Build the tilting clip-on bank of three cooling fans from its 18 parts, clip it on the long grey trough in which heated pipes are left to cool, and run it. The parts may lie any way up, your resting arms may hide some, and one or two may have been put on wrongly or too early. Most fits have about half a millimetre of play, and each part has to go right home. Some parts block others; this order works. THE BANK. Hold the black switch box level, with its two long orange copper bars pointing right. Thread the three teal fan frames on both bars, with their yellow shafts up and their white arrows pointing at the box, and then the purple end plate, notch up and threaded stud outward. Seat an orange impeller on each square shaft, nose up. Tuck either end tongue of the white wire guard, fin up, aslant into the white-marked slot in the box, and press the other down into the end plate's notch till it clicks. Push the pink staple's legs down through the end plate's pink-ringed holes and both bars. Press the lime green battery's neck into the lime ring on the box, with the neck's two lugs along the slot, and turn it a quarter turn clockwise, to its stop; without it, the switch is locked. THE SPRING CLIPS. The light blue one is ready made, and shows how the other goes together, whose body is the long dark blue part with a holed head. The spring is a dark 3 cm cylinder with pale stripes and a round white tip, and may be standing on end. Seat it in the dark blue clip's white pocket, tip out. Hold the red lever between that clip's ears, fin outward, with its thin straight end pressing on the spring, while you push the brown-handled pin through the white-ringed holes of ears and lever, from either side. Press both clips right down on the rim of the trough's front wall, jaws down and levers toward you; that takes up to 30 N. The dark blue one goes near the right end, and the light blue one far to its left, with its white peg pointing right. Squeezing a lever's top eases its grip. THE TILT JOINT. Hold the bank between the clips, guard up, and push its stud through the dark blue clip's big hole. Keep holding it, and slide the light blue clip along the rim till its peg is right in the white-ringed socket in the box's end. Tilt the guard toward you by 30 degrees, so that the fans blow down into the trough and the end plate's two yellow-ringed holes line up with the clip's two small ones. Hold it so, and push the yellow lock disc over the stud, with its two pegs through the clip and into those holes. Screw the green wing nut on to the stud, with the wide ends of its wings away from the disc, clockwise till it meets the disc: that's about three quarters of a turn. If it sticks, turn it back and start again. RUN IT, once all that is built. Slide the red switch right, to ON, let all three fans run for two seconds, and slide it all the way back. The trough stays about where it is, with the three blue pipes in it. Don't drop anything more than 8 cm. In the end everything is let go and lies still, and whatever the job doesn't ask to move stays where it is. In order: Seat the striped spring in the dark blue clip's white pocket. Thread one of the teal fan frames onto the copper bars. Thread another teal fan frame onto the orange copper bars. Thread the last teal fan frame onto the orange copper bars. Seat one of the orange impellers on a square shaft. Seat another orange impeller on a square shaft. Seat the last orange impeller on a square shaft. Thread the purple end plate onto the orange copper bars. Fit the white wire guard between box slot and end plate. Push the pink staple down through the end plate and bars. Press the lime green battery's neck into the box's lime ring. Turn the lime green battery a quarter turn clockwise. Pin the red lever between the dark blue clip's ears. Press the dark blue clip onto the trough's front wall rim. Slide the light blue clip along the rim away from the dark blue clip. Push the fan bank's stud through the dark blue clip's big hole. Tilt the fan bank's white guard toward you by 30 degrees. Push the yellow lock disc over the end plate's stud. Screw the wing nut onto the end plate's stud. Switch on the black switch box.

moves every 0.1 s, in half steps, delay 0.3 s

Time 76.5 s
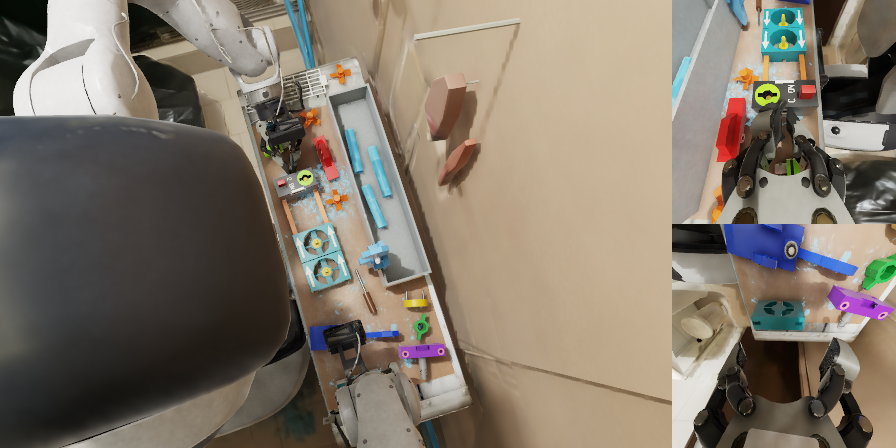C579 R517739220498600504595500531097e522622162 L479753326529549418406500467000e419655379

R519510483553508517466
R519514483553508517481
R517518481552508516492
R513526481551504518500e504540501
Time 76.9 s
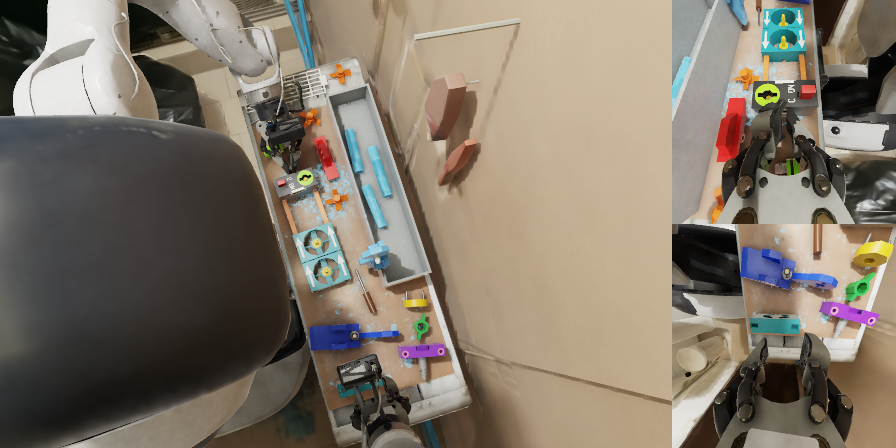C579 R520739218485587547595499531034e505633137 L479753326529549418406500467000e419655379

R512532479551502518500
R510546478547502517500
R505556480545500518500
R499564485531498513500
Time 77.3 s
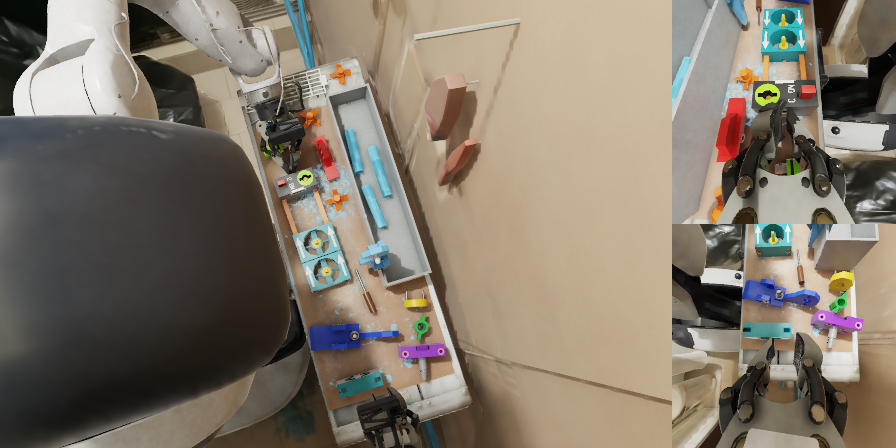C579 R523741217479562575596498528027e501641134 L479753326529549418406500467000e419655379

R493570489516496508500
R492542497507498505500
R494520500
hold
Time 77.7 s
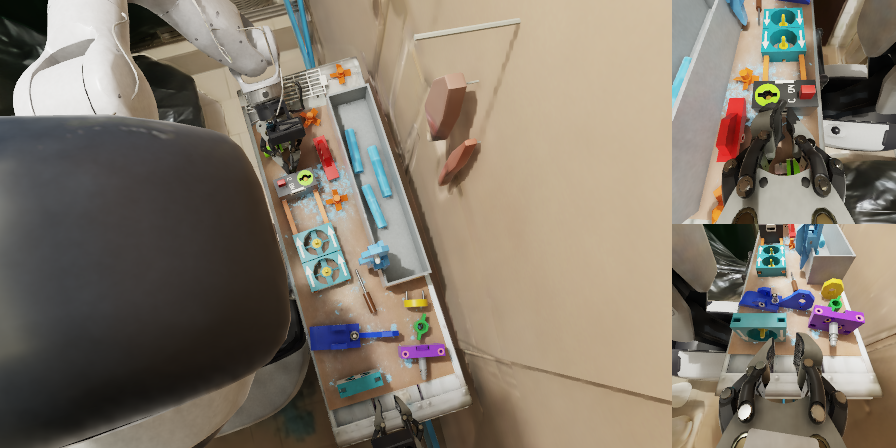C579 R525751214475534591596498528026e513653145 L479753326529549418406500467000e419655379

hold
hold
hold
R496510511
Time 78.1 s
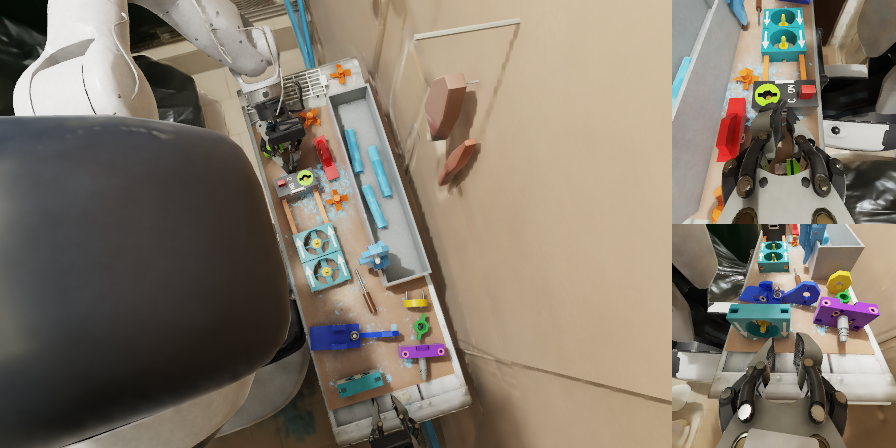C579 R525753214474533591596499528026e515658149 L479753326529549418406500467000e419655379

R493518521499500502500
R491518520
R493510519
R493506519
R493502519
R494502511
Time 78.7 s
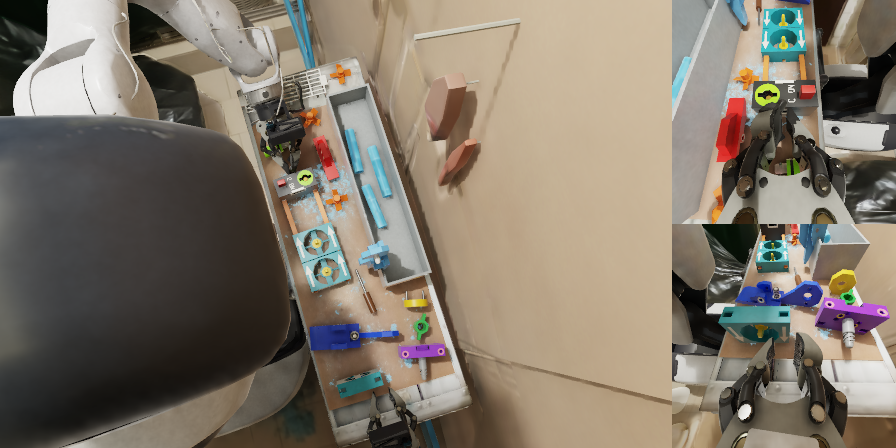C579 R524756218474533591596500528026e515660150 L479753326529549418406500467000e419655379

R495502509
R495502509
R495502513
R495502513
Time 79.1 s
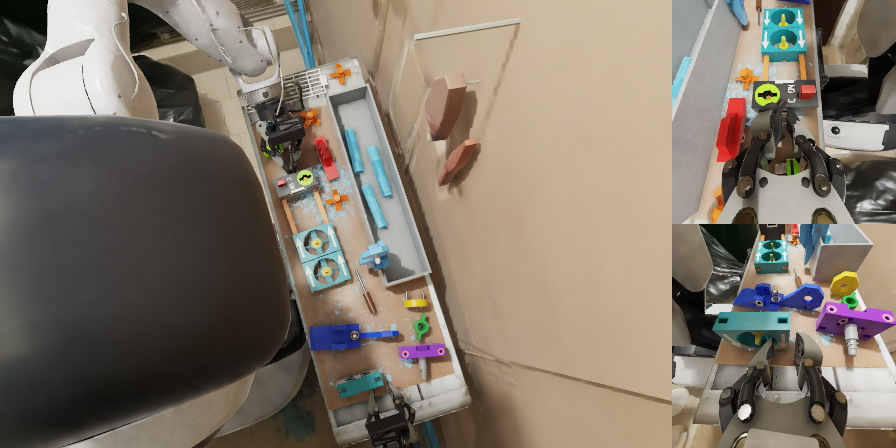C579 R523756220474533591596500528026e516660151 L479753326529549418406500467000e419655379

R494502511
R496500505500500500473
R497500501500500500473
R499500502500500500480
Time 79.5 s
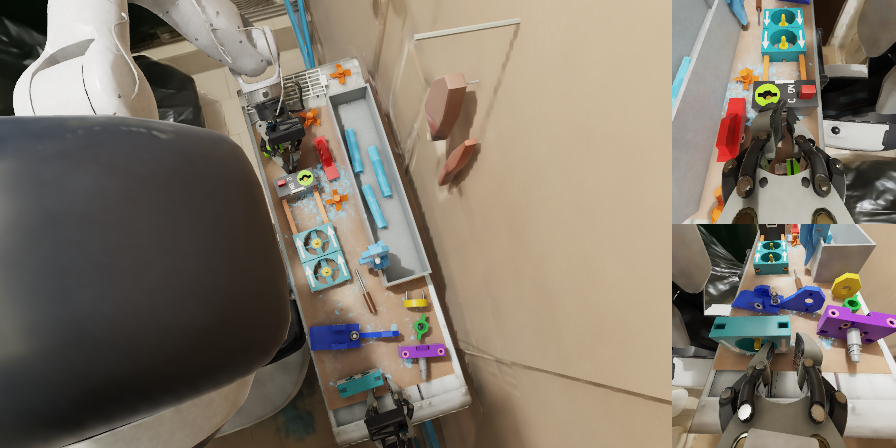C579 R522757222474533591596500528026e516660151 L479753326529549418406500467000e419655379

R499500502500500500480
R500500500500500500480
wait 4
R500476500
R500450500
R485426505500492477490
R468416512500482451490
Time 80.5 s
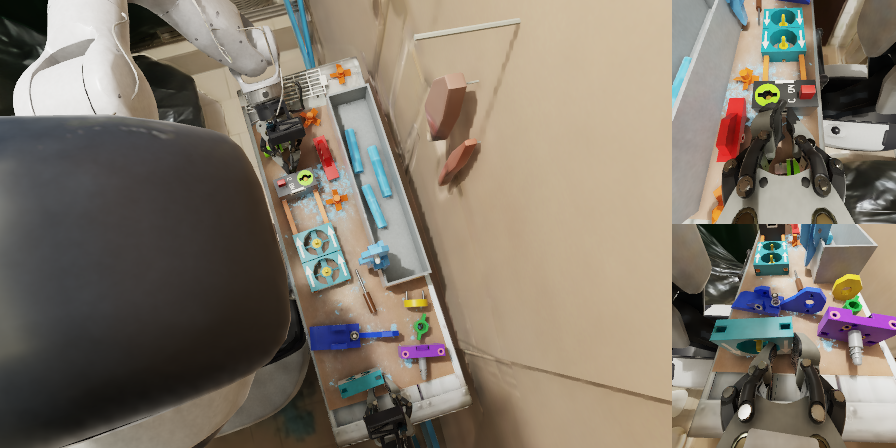C579 R522755223474533590596500528020e515658149 L479753326529549418406500467000e419655379

R459426521504476440490
R457446525504472436490e430470439
R453464524502468435490e434486451
R458468528504466436490
